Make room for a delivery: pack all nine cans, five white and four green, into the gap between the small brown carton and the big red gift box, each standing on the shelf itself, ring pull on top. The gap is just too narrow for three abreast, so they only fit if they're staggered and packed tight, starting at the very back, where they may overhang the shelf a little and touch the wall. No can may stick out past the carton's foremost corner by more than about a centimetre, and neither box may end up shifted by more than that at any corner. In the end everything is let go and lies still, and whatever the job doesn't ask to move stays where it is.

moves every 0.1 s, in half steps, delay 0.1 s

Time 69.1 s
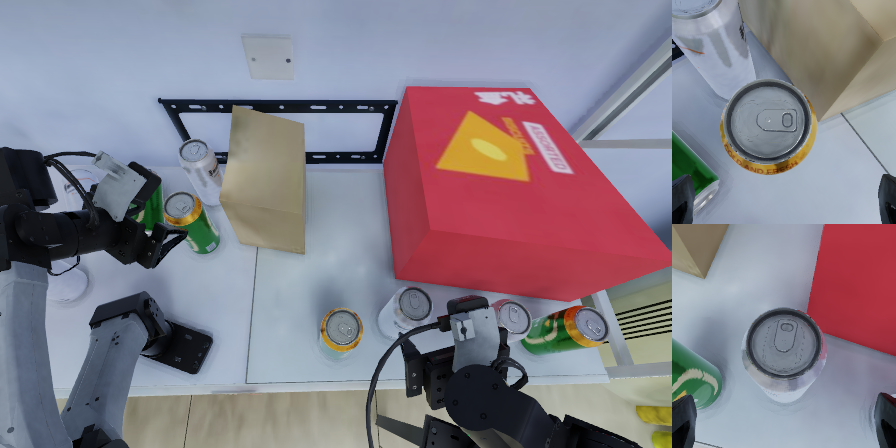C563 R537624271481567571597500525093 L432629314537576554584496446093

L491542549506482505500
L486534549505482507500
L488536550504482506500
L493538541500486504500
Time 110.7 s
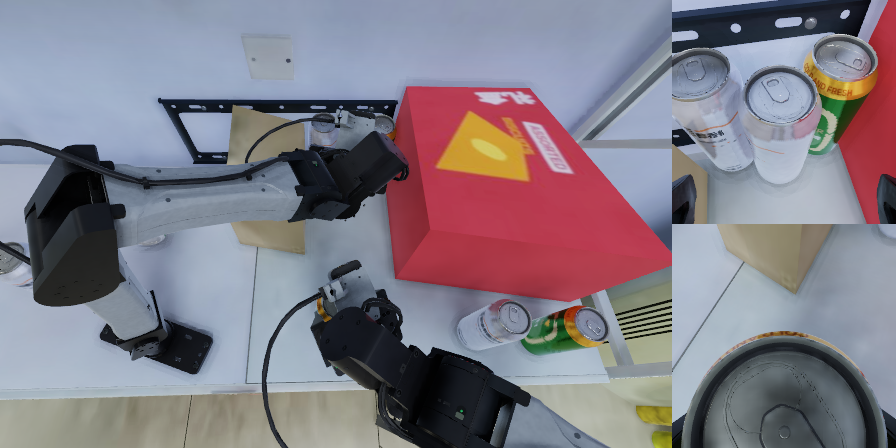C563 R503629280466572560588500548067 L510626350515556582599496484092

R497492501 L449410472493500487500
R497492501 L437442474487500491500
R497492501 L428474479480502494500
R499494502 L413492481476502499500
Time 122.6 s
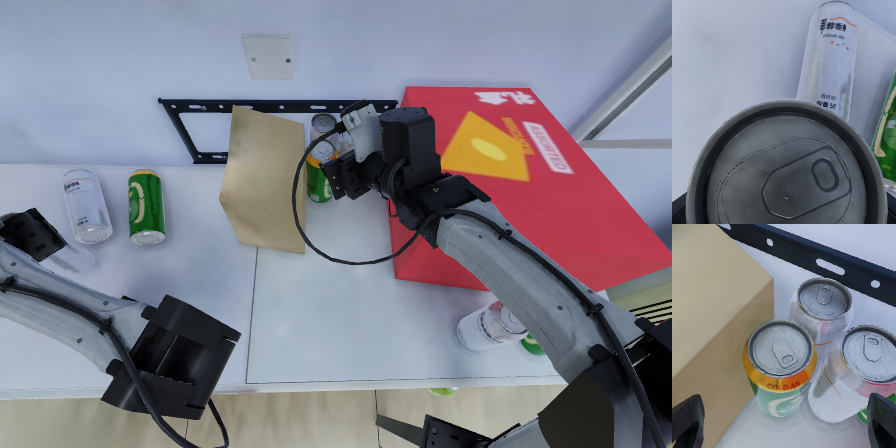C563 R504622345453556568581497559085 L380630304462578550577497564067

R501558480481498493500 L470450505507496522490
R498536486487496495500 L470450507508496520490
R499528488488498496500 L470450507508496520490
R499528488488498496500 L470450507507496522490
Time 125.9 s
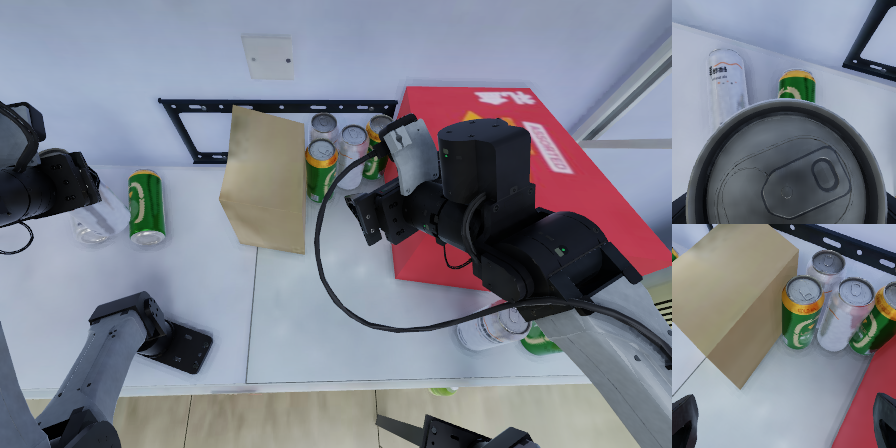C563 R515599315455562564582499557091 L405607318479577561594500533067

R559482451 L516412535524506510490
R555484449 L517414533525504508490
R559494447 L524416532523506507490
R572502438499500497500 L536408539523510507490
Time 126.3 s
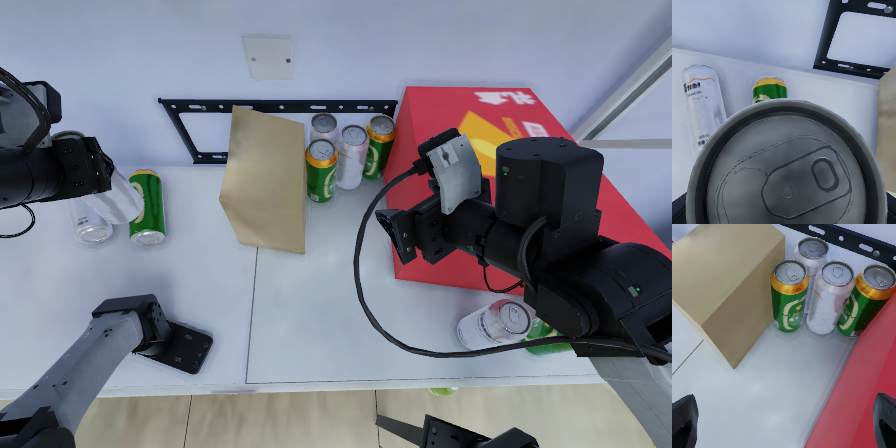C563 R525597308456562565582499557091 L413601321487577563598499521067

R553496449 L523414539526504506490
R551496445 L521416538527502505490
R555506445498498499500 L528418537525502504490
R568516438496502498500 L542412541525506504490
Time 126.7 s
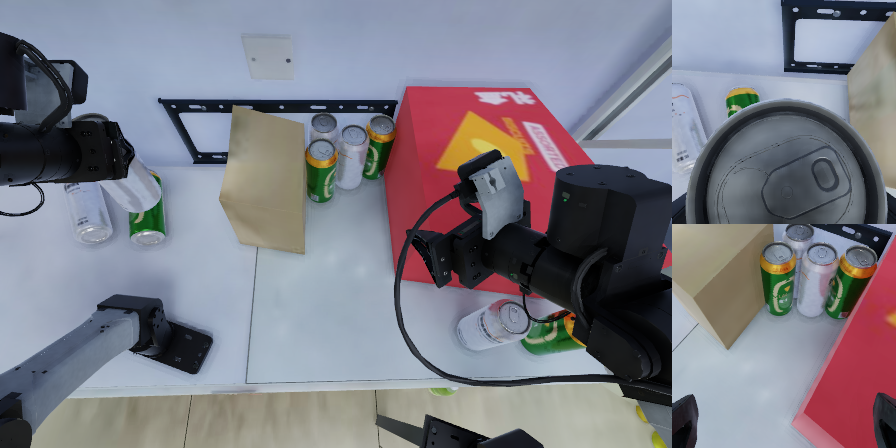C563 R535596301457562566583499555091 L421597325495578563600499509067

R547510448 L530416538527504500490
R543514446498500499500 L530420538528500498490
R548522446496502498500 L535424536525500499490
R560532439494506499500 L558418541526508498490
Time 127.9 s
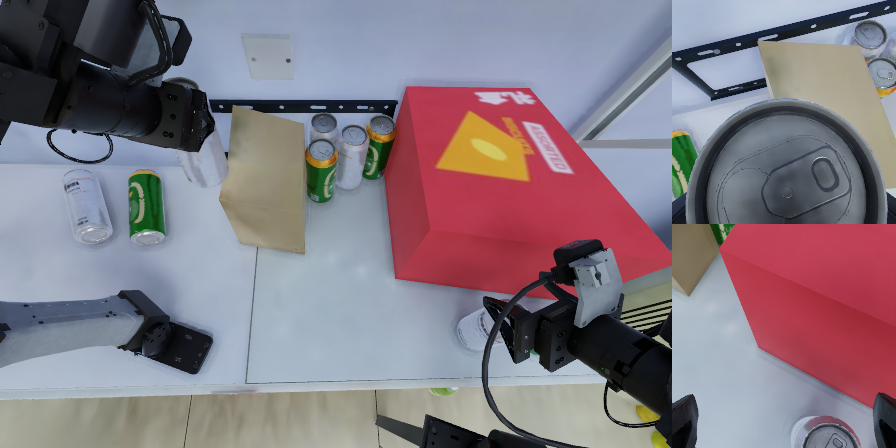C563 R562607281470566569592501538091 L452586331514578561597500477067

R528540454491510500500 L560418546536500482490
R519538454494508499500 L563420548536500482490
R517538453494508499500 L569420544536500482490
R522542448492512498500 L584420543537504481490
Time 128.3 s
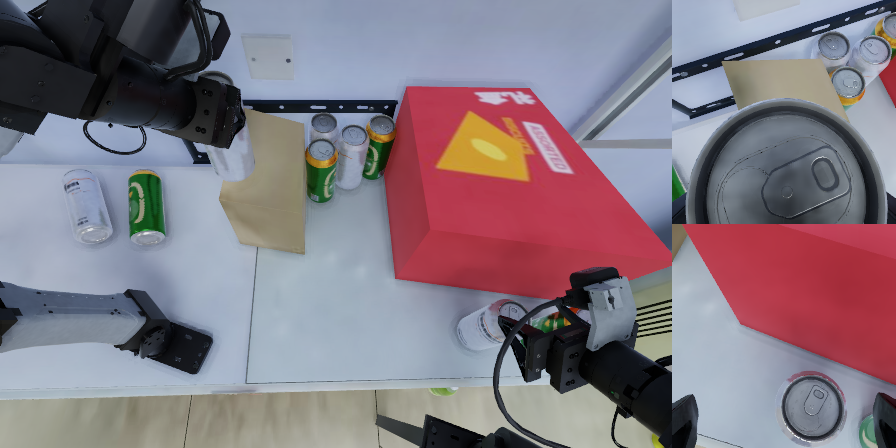C563 R569613275478570568596502528091 L463585332521577561595499469067

R513534457494508499500 L570422543535500480490
R506532467494504499500 L569426544535500480490
R502534474495502497500 L572426544535502480490
R507538477493504496500 L586426542538506479490
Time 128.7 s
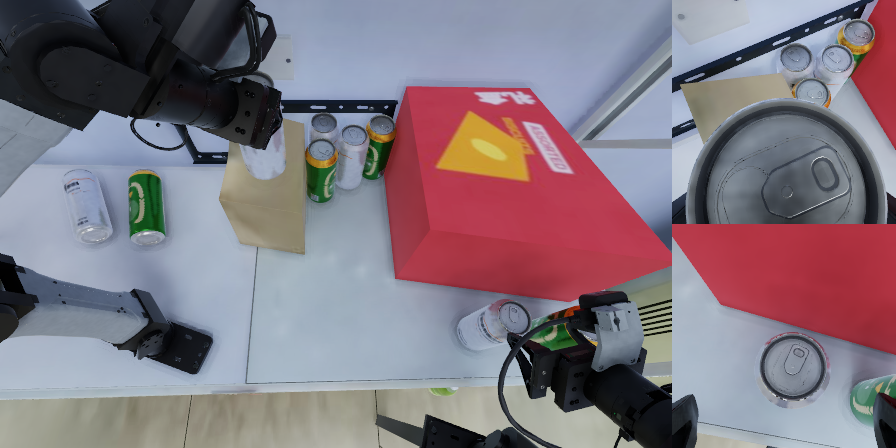C563 R574618269485573567598501520091 L475585334527575560592499460067

R505530482496502495500 L571424541536504478490
R504518488 L569440540532502481490
R501508494500500496500 L566452538530502481490
R502502496 L577466535527506482490
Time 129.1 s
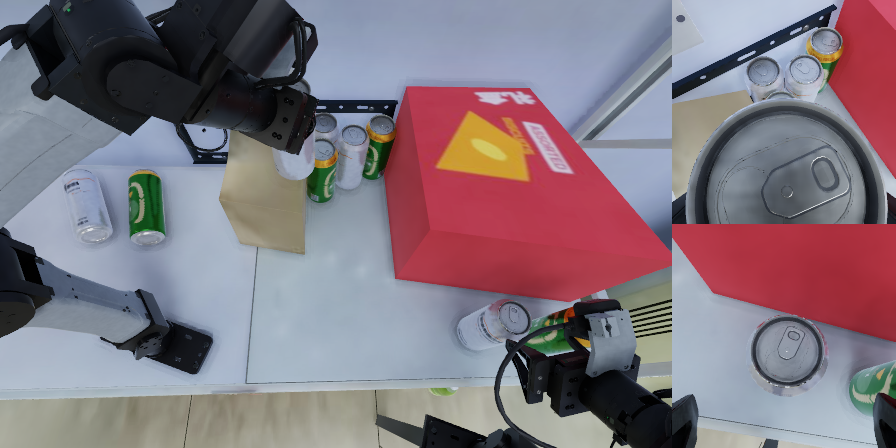C563 R575622268487574566598501519091 L486586334532574559588499453067

R502502496502500496500 L570468534526504484490
R502502496 L571482536524504483490
R502502496 L573490537524504483490
R500502496 L579498538523506481490
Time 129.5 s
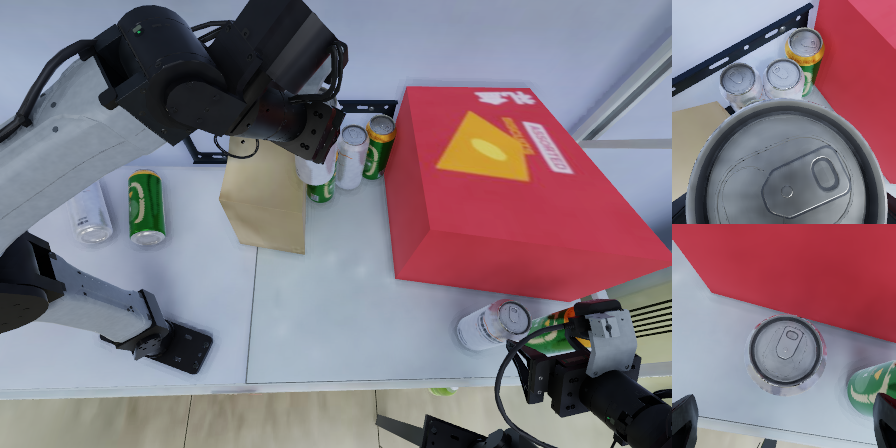C563 R575622268487574566598500519091 L494592335535574558585500448067

R500502496 L573486537523504481490
R499502497 L570488538523504481490
R497502496 L566492538523504481490
R497502496 L564504537523506481490
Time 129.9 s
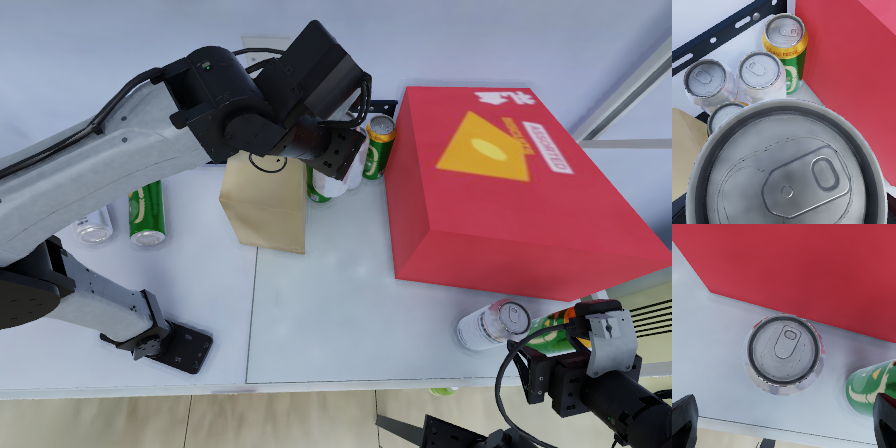C563 R575622268487574566598500519091 L502602336536575555583501444067

R497502496 L558496536523504482490
R497502496 L560498537523504481490
R497502496 L561498540526506480490
R497502496 L564506542526508480490
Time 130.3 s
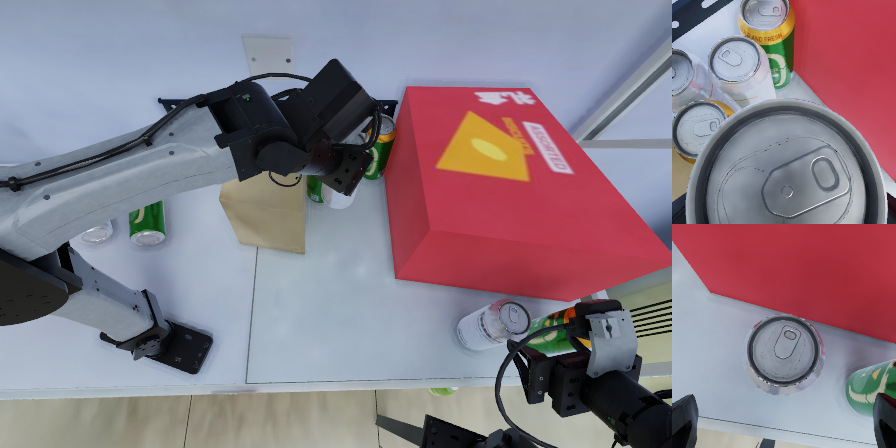C563 R575621268487574566598500519091 L506614337537577552580502440067

R497502496 L558496541525506481490
R497504496 L560496546526504480490
R499504497 L559496552527504478490
L560500558528504476490
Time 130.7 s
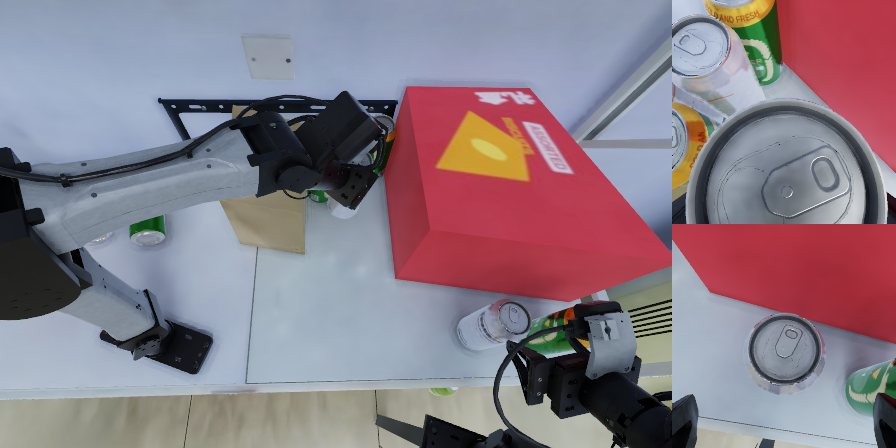C563 R575622268488574566598499519091 L510626338538578550576504435067

L557494556527504478490
L554486557524502479490
L551472559525500477490
L548462560525498477490
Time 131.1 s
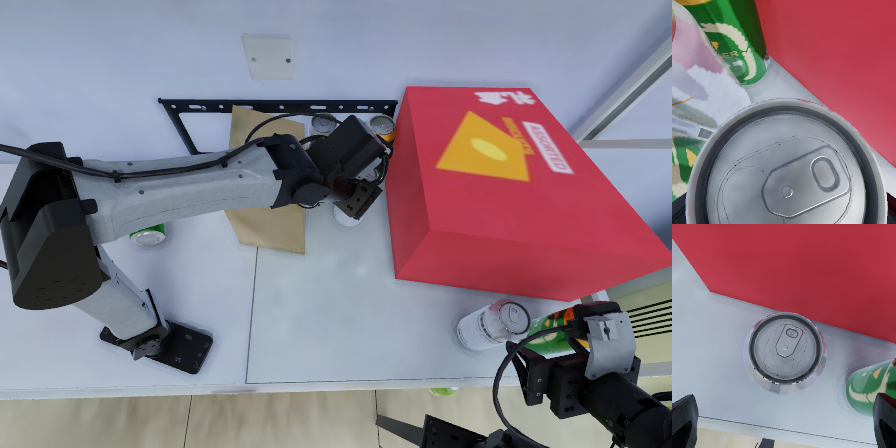C563 R575622268488574566598499519091 L514636339540578548573504432067

L543460556525498477490
L539456551524498479490
L534444549524496479490
L532432548524494479490
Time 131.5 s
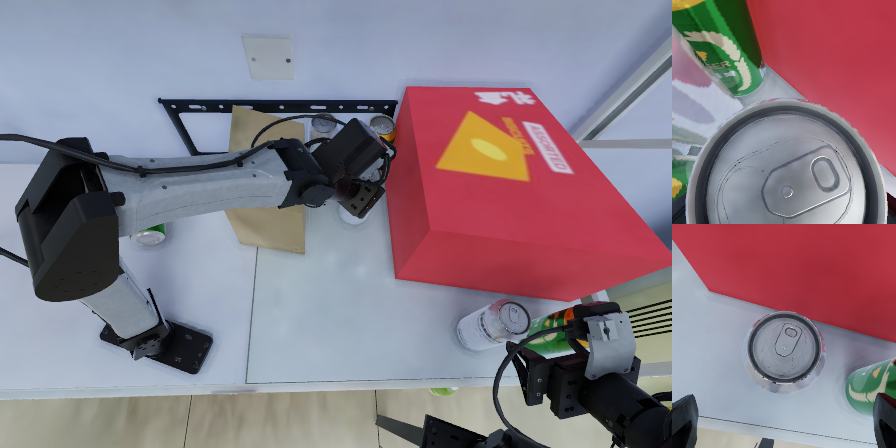C563 R575622267488574566598499519091 L517640342542577548572504430067

L532422548527492478490
L531416549528492476490
L533412550528492476490
L532410552528490476490
L532410552528490476490
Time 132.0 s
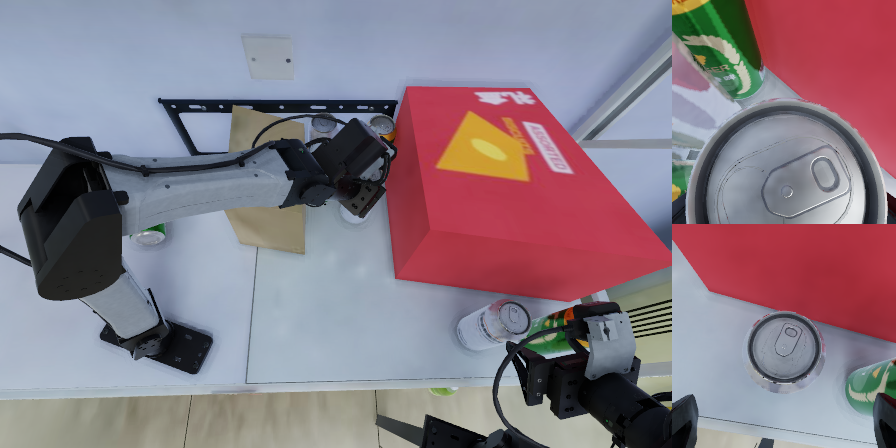C563 R575622267488574566598499519091 L517640343543577548572504430067

L532410552528490476490
L532410552528490476490
L530412551528490476490
L530412551528490476490
L529418549527492478490
L524426541523492481490
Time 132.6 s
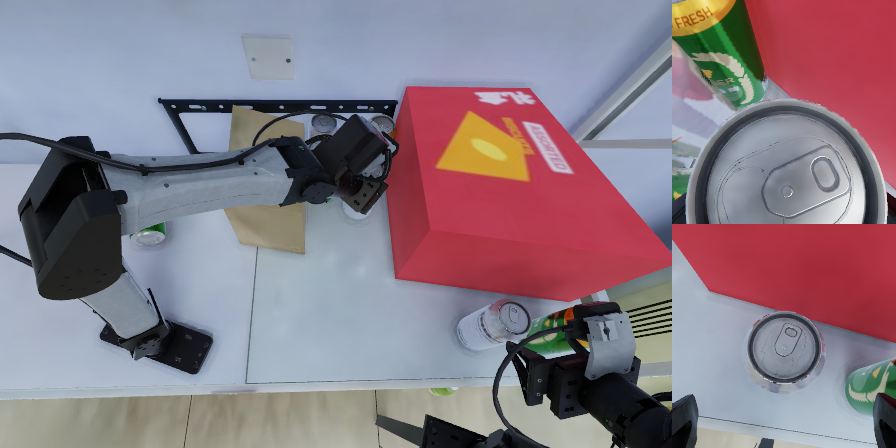C563 R575622267488574566598499519091 L518638344544575550572504431067

L523430539523492482490
L521432538523492482490
R495522513 L538438553527492478490
R492544525499502502500 L553446568531492475490
R493566537 L560444580534492473490
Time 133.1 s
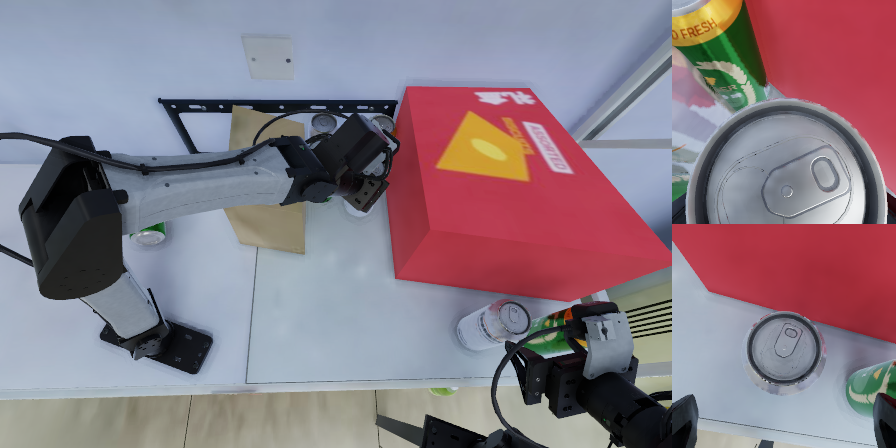C563 R574624268487574566598500520091 L519638345544573551572505431067

R503568547500510500500 L560434585534492473490
R516542539504514497500 L546420573534492473490
R519536541502514496500 L534430558530494477490
R517538542499512497500 L518456543524494483490
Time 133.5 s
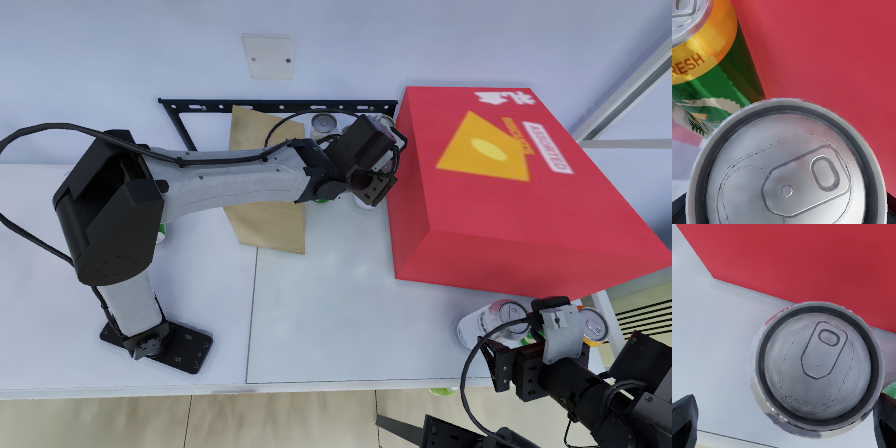C563 R571636272483576563597503522091 L524641351546570555573506431067

R511540535498510499500 L516472535522494484490
R512532529498510499500 L514482534521494486490
R516504522505510494500 L513486531518492487490
R513490518510508494500 L513486531518492487490
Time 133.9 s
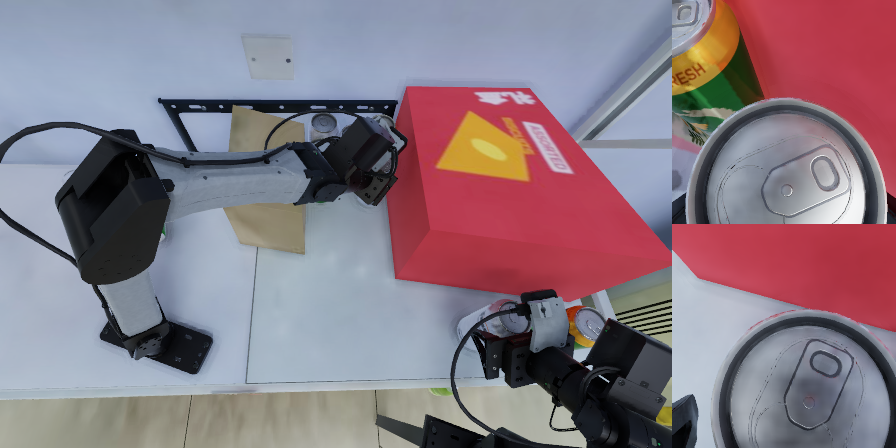C563 R572642276484577562598504520091 L525641352548567556572506431066

R509490513507506495492 L503504524513494493490
R507494508505506496492 L496524516507494499490
R506498505502504496460 L484550505499496511490
R507500504500502496460 L470576493491496522490
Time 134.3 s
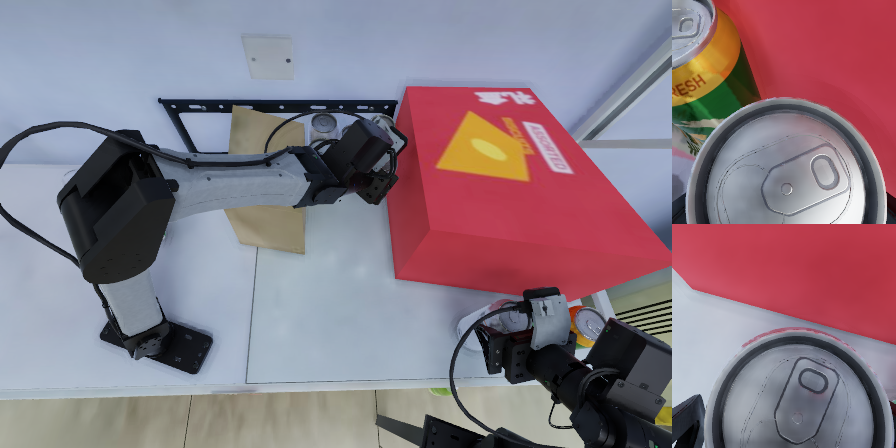C563 R573641277486574565598501519076 L526641353550564558573505432066

R504500502499500497460 L470576493491496522490
R504502502499500497460 L471558483489496521514
R504502502499500497460 L471542474486496522510
R504492513505500498490 L476512477493496514509
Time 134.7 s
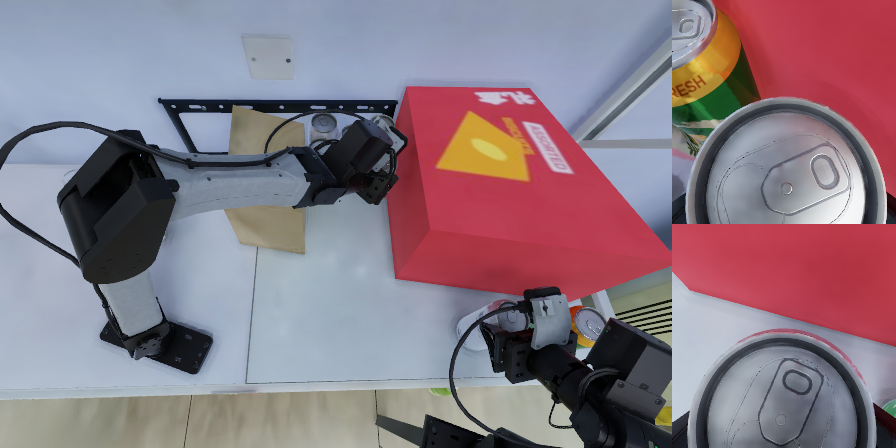C563 R573641277487574566598501519067 L525642353549565558573506432072

R505480525510500498490 L485474490501496503500
R505476530513500497490 L495450497506496492500
R501446530513500497490 L482440486507496490500
R500422527515500497490 L472444475507494490500
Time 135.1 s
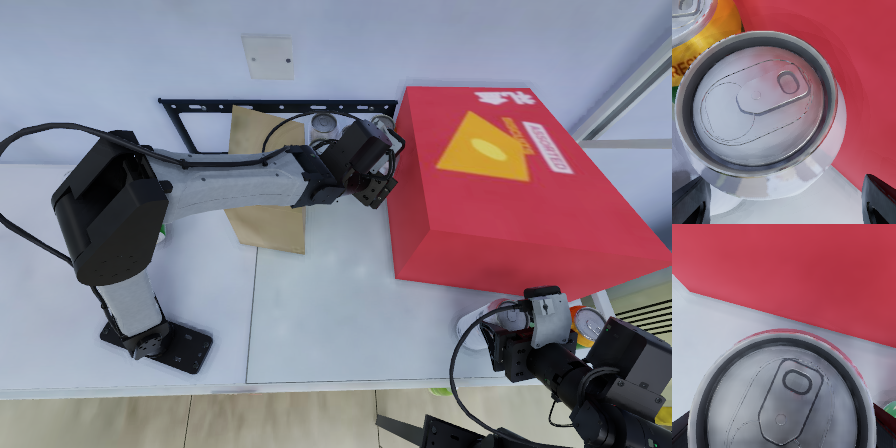C563 R573641278486574566598501519067 L524641352548566557573506432076

R498406526516500495490 L464460468505494494500
R494406529519500494490 L467472468505496496509
R492418529517502493490 L472478475504496497509
R491434527513502496490 L476480481502496496506
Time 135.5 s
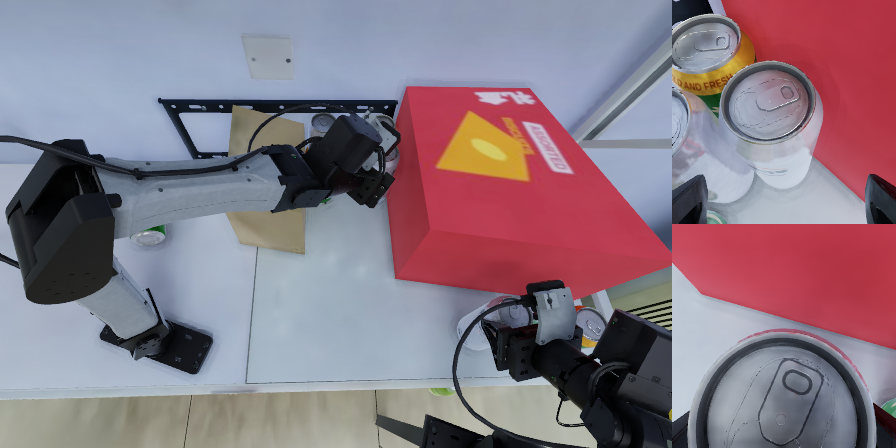C563 R571636278485576563598502521067 L520632348552562559573504431082

R494442526513506497490 L479480485502496496500
R499442529513506496490 L480486486502496496500
R500440531516506495490 L483492485
R502438532521506495490 L485496486500498500500
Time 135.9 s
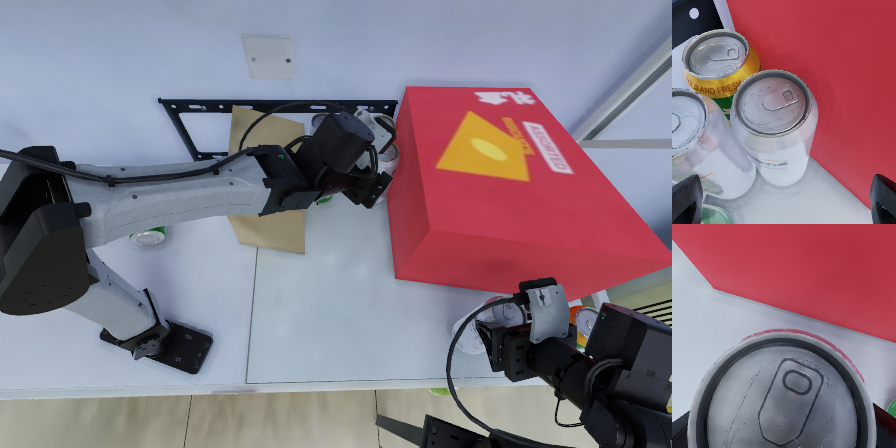C563 R568635277484579559598503522067 L519628346554559560572503431085

R503436538524504497490 L488500489
R501432541528502498490 L488504492
R501430543530502499490 L488508492
R501430543530502498490 L489510495
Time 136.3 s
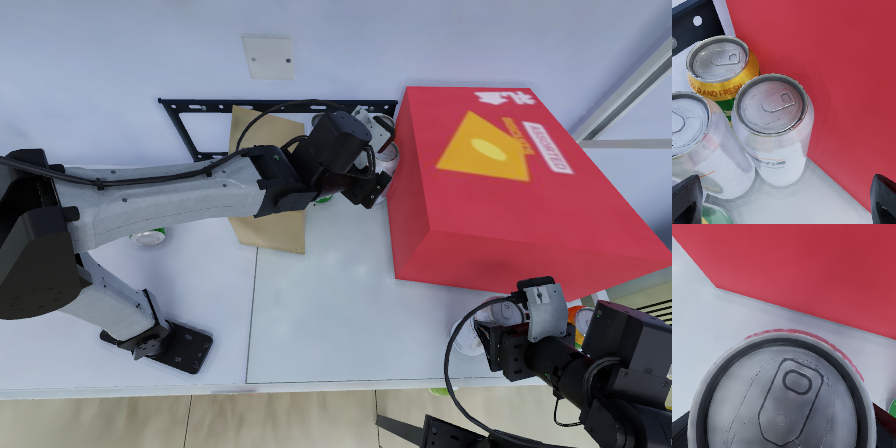C563 R567635277485579559598504521067 L518626345555558560572503431085

R501432541530500498490 L489512495
R503432542529500497490 L490510493
R505434543529500497490 L490510493
R505432543529500497490 L489510495
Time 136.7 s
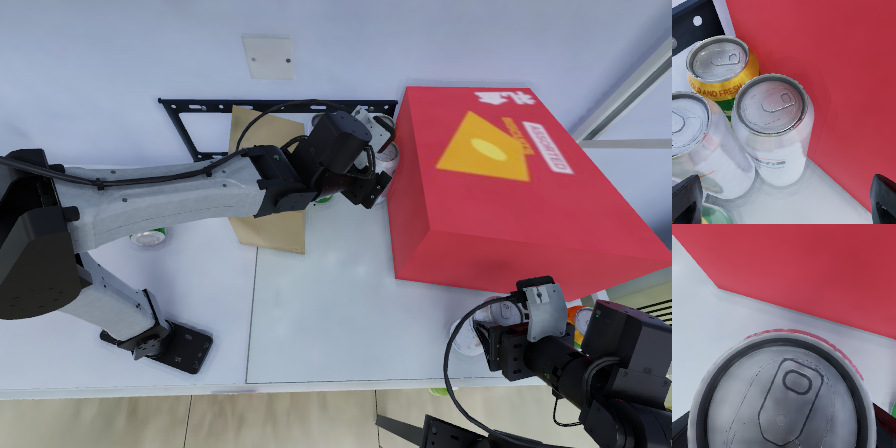C563 R567634277484579559598504521067 L518626345555558560572503431085

R505432543529500497490 L489510495
R503432542529500497490 L489512495
R503432542529500497490 L490512493
R504434540529500497490 L490512493
R506434541529502497490 L490510493
R504434540529500497490 L489510495
R504434540529500497490 L489510495
R504434540529500497490 L490510493
R504434540529500497490 L490510493
R504434540529500497490 L489510495
R504434540529500497490 L489510495
R503440538529500497490 L489510495
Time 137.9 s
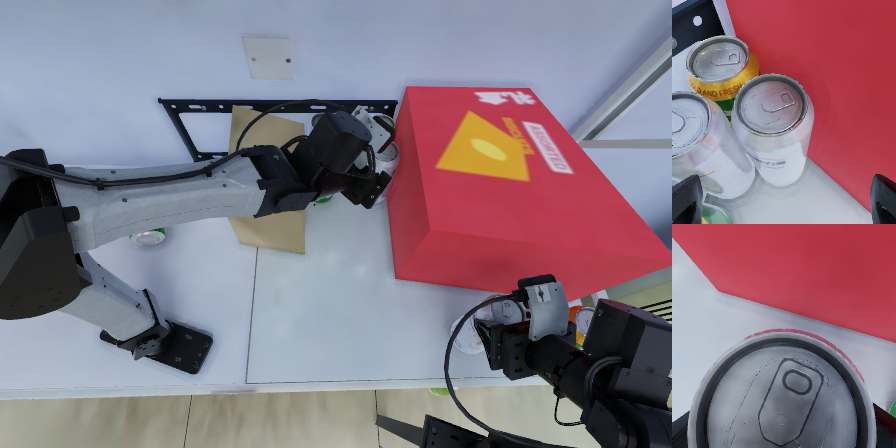C563 R567633277485578560598503521067 L518626345555558560572503431085

R503456533523500498490 L490510493
R500474522514500498490 L490512493
R499484515509500500490 L489510495
R500484513509500500490 L489508495
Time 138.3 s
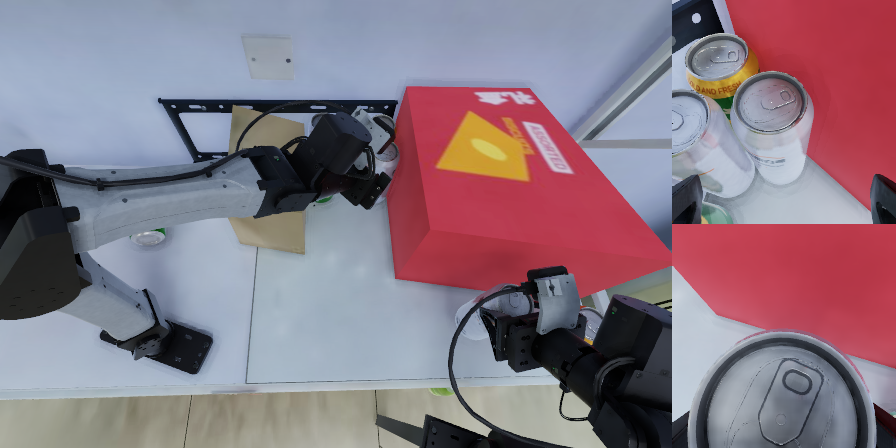C563 R568628280486574565598501521067 L518627345555558560572503431085

R500484513509500500490 L491506495
R500484513509500500490 L491506495
R500486513509500500490 L491506495
R500484513509500500490 L491506495
R494482517508502497490 L480478494501494498507
R486480522508502497490 L472448493503492495507
R482476527509504496490 L464424491502490492500
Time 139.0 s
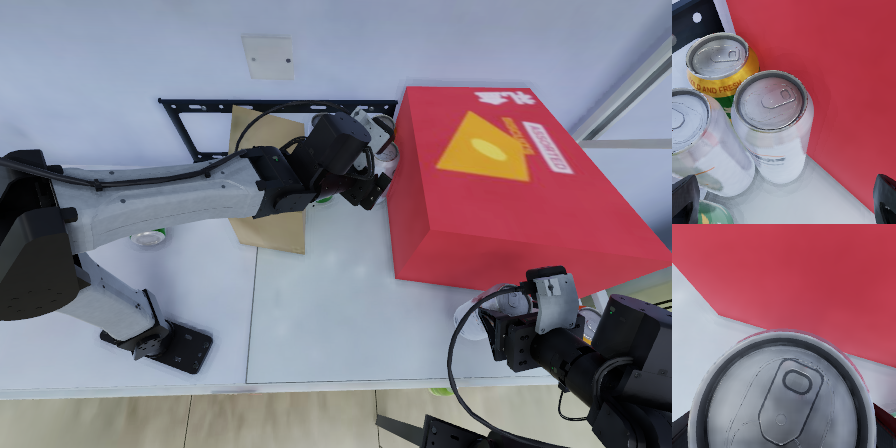C563 R566628280485574565598501521067 L518625344555558560572502431090

R493474528512508495490 L466432492501490494500
R484474532512512495490 L452442498495486497500
R473474536511512497490 L433456499486484502500
R459472540510512498490 L418462498480480503500
